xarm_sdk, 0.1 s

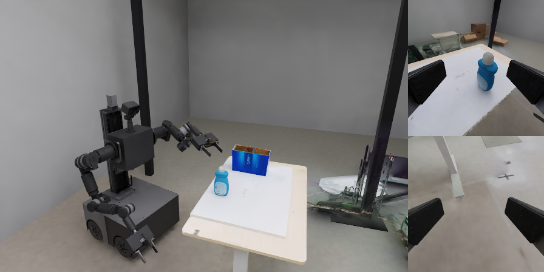R 616 -404 -286, 72 -1 -70, -4 -100 -3, 86. L 760 76 235, 88 -31 -35, -33 -94 -2, 86. Base. Camera 1565 -1251 911, -52 78 -34, 83 56 0
right.set_servo_cartesian([615.6, -403.7, -285.9, -177.8, -45.7, -3.9])
right.set_gripper_position(850)
left.set_servo_cartesian([759.6, 76.4, 235.4, -177.5, -69.5, -21.8])
left.set_gripper_position(850)
base.move(0.0, 0.0, 0.0)

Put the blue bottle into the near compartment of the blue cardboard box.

right.set_servo_cartesian([615.5, -403.7, -286.0, -178.0, -45.7, -3.8])
left.set_servo_cartesian([759.7, 76.6, 235.2, -177.5, -69.5, -21.9])
base.move(8.2, -5.3, -1.0)
